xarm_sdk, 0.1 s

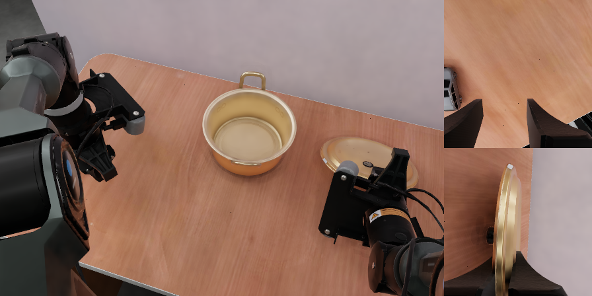R 374 -128 64, 87 6 -49, 48 3 87, 10. L 243 315 87, -2 -1 -100, -54 -84 2, 45. Camera -27 10 658, 53 17 -83, 31 -95 0
right.set_servo_cartesian([373.6, -128.4, 64.1, 119.0, 0.0, 94.1])
right.set_gripper_position(86)
left.set_servo_cartesian([242.8, 315.2, 87.0, 178.9, 0.8, -32.7])
left.set_gripper_position(387)

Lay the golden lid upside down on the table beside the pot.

right.set_gripper_position(417)
left.set_servo_cartesian([245.9, 320.9, 86.4, 179.2, 0.7, -32.5])
left.set_gripper_position(462)
